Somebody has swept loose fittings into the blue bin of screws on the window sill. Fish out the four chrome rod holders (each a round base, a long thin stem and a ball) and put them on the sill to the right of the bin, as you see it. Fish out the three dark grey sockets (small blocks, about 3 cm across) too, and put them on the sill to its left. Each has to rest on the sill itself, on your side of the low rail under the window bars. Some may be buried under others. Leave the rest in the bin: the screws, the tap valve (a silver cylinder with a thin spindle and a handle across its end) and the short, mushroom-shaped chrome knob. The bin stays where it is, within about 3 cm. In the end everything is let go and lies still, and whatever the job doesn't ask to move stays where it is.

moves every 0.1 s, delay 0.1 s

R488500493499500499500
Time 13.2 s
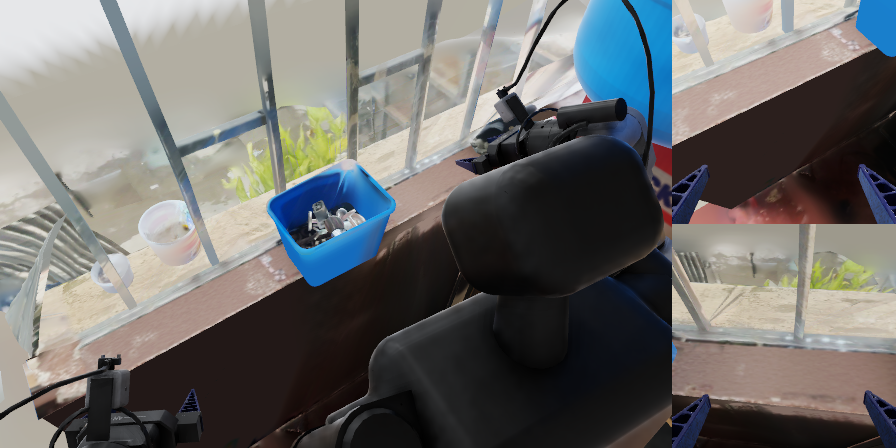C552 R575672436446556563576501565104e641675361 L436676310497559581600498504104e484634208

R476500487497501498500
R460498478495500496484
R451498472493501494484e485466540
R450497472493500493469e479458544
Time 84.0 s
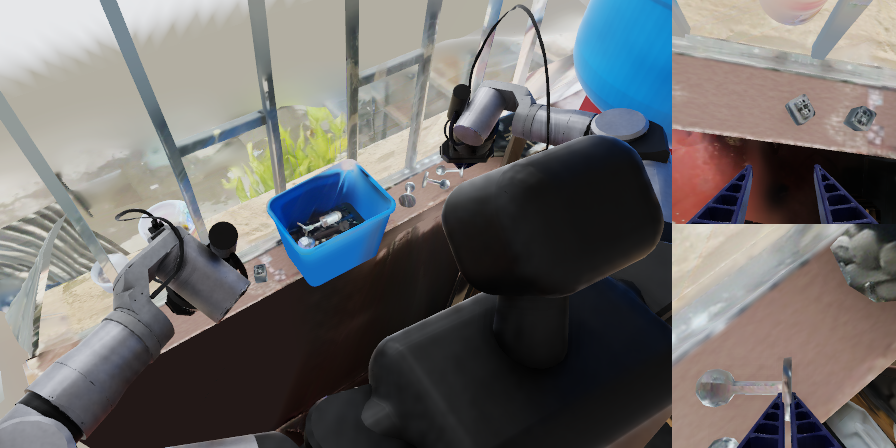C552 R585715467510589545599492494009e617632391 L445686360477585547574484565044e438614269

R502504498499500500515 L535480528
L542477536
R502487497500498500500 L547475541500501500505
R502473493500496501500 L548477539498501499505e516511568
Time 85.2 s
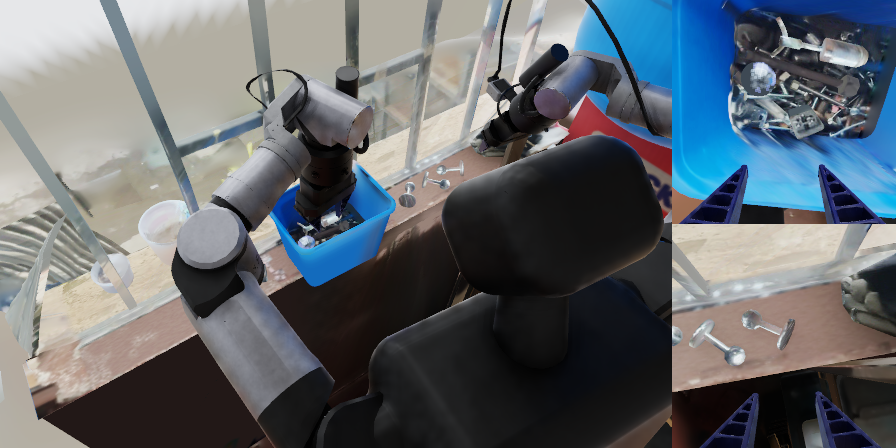C552 R592687456477585547591501542040e646616375 L501682393499600509575495566050e469622333

L504533511493498498500
L501525507
L498513503
L499505500
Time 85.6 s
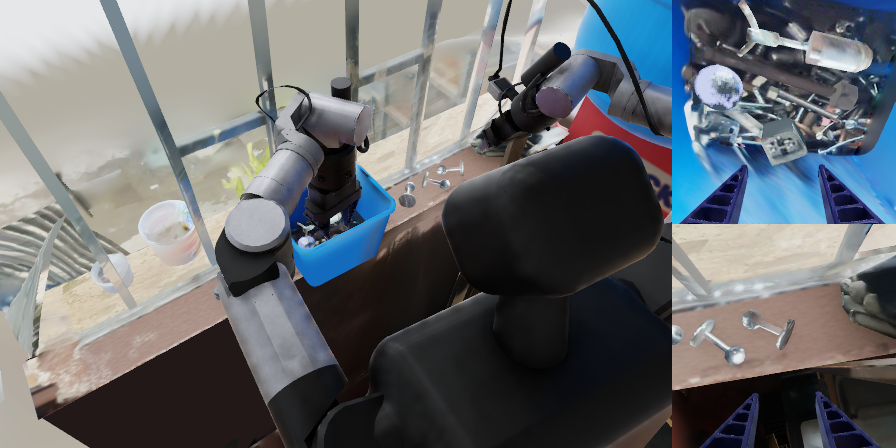C552 R592687456477585547590501543040e647615374 L504694397502600501574498567050e479626338

hold
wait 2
L499503500500500499500
L499507501
L499510500500499498500
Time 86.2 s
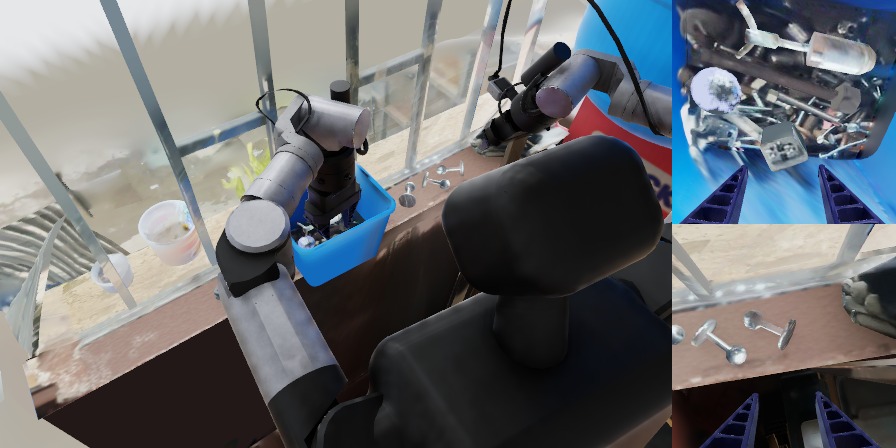C552 R592687455477585547590501543040e647615374 L504695397503600501574497567050e479627338

L500507500
L500506499
L501508500
L501510499
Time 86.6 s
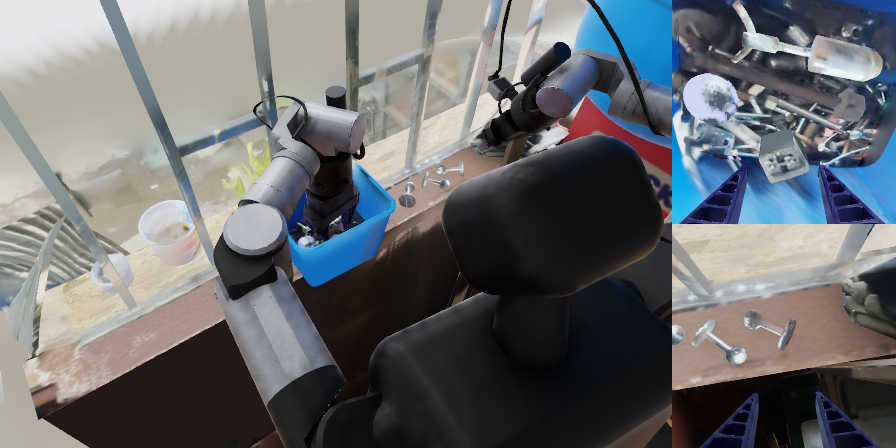C552 R592687455477585547590501543040e647615374 L504698397504600501573496568050e478629338

L501511499
L501511499e499500500
L501511499e499499500
L499506500
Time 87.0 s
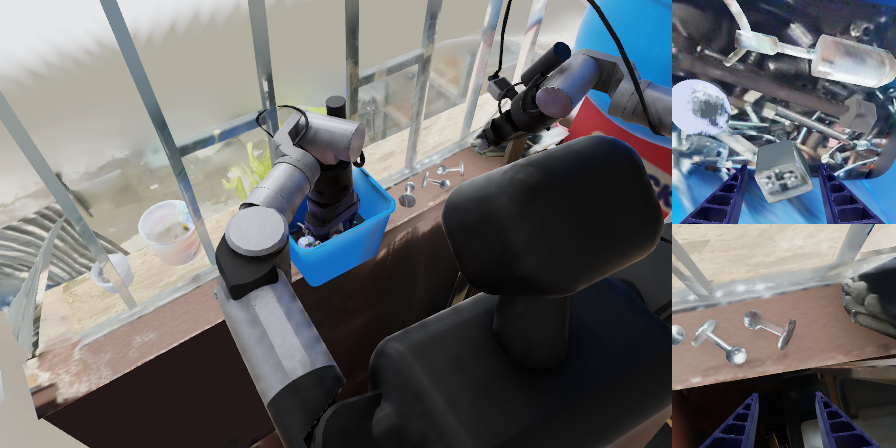C552 R592687455477585547590501543040e647615374 L504703397505600500573496568050e478630338

L500502500500500500460
L501501500500500500460
L501500500500500500464
L501500500500500500474
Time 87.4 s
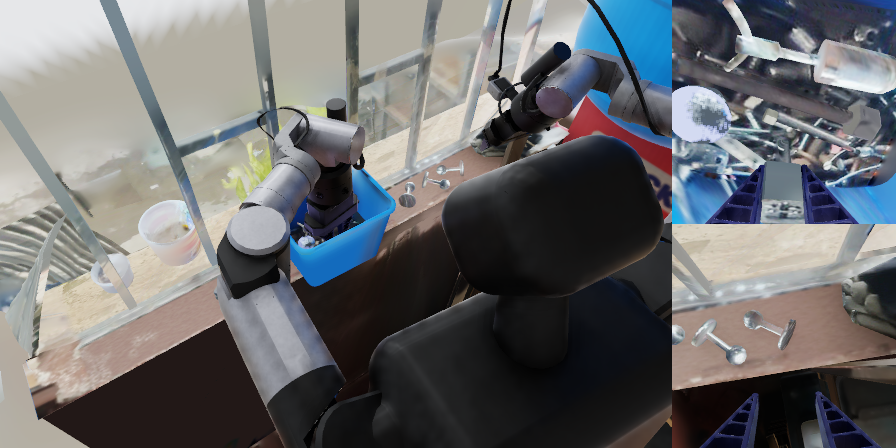C552 R592687455477585547590501543040e647615374 L504704397504600501573496568027e478630338

L500500500500500500475
L501500499500500500475
L500500500
hold
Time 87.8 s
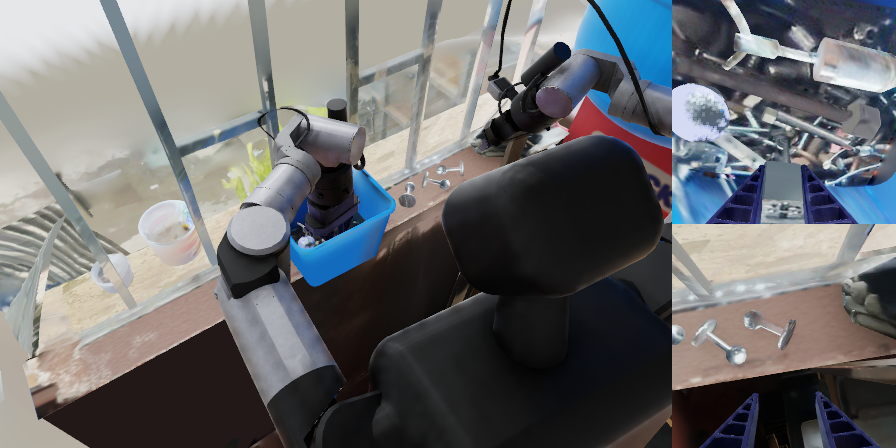C552 R592687455477585547590501543040e647615374 L504704397504600501573496568027e478630338

hold
hold
hold
L500492500
L500483499
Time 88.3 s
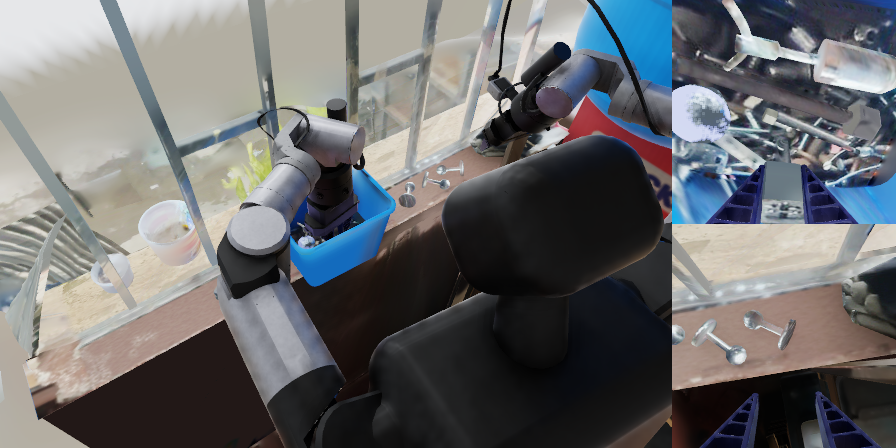C552 R592687455477585547590501543040e647615374 L504703397504600501573497568027e478629338

L498468500503500502490
L498457500505500504490
L498453499504501504490
L497453498503500502490
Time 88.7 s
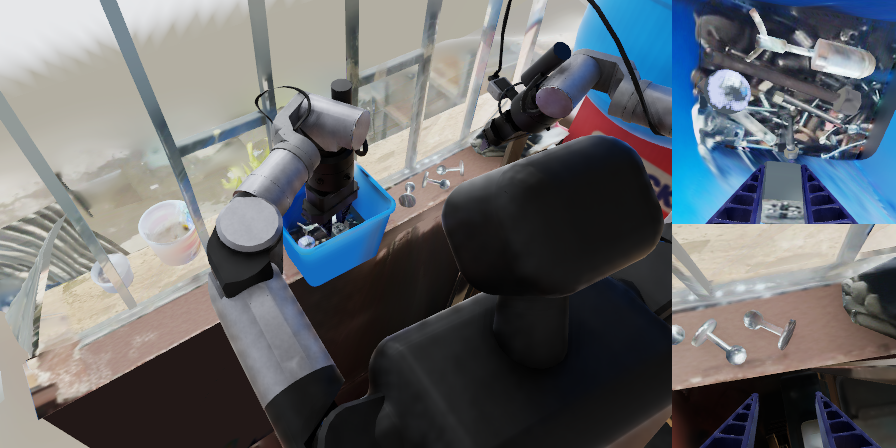C552 R592687455477585547590501543040e647615374 L502690397500600504573497568027e476623337

L496460498
L496466497
L498482498
L500493501e503493499
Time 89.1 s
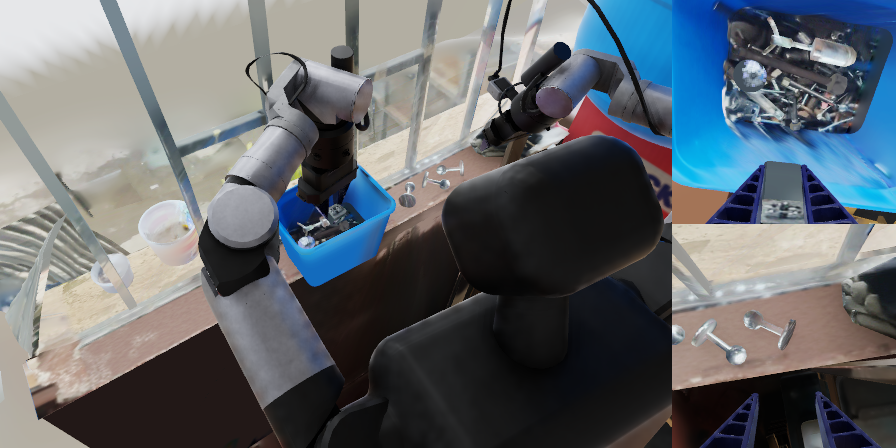C552 R592687455477585547590501543040e647615374 L501676395499600506573497568027e476615335

Le503495500
L498499501
hold
hold
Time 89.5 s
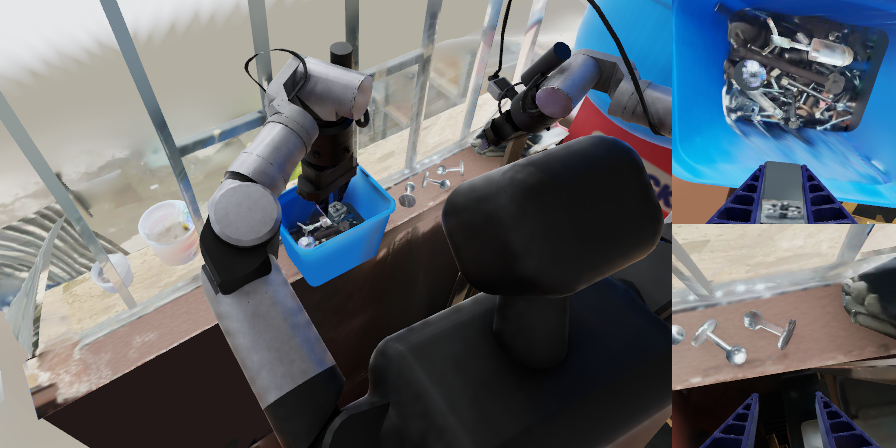C552 R592687455477585547590501543040e647615374 L501675396499600506573496568027e475613334

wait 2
L489494491501497501490
L478488482502494502490
L460490478505489503490
L447496477508484503490
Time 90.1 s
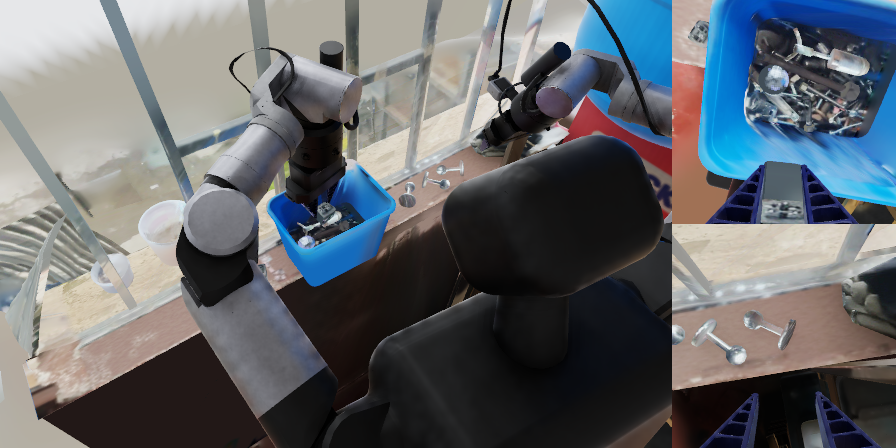C552 R592687455477585547590501543040e647615374 L493671391496599510567495574027e468611328

L440510478508480502490
L442521480507479501490
L445533479504478498490
L449539479502477496490
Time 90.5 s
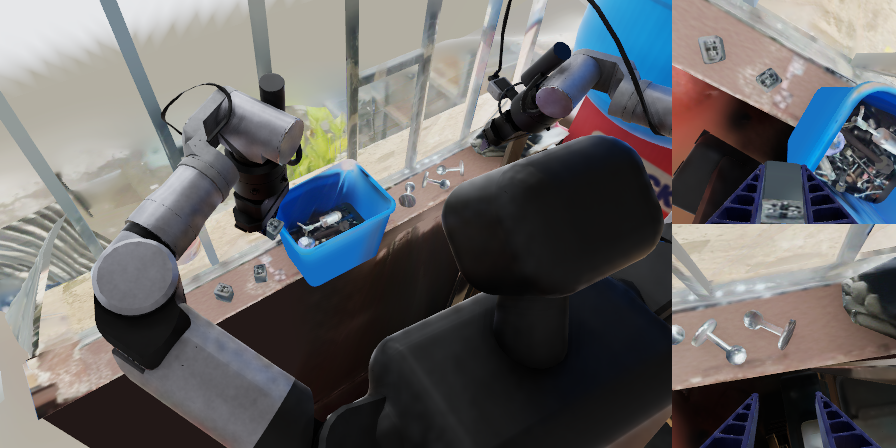C552 R592687455477585547590501543040e647615374 L468675384490598520542486590027e450612312

L451545478499477495490
L454547478497478493490
L455550478496481493490
L456550478496483494490
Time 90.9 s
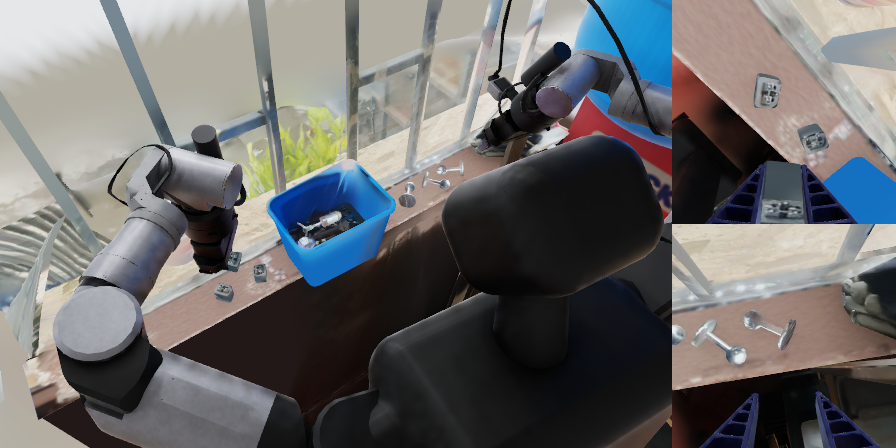C552 R592687455477585547590501543040e647615374 L448693376493598516510485598027e442619301

L461548480497490496490
L464546482498496499490e494527491
L475537486e496524493
L487529492
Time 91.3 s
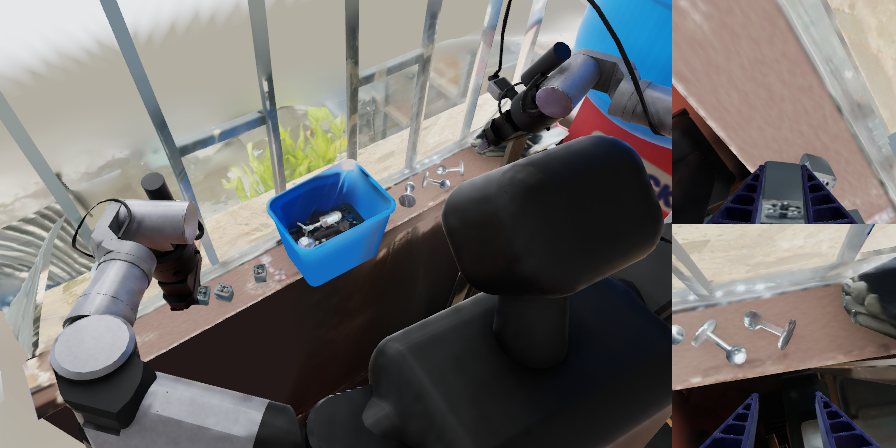C552 R592687455477585547590501543040e647615374 L432712368495599512497488599027e439628297

L494518498
L497513498
L500507499
L500503498
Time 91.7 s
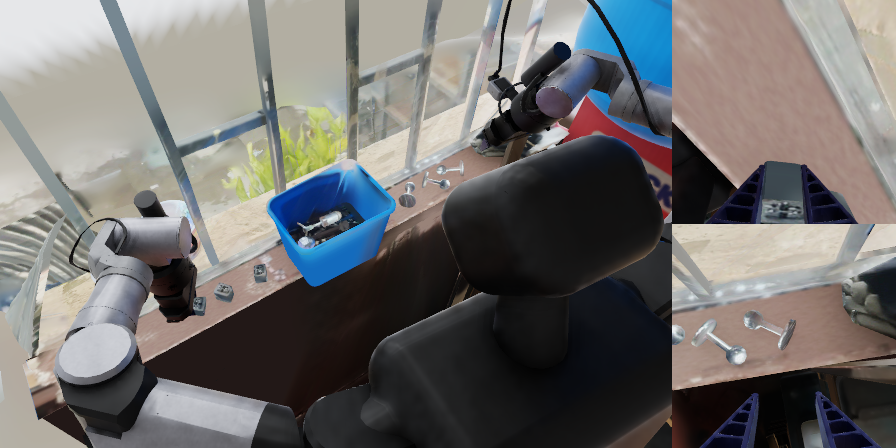C552 R592687455477585547590501543040e647615374 L429719367495599512497488599027e439632296

hold
hold
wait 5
L501501500500500500522
L501501500500500500522
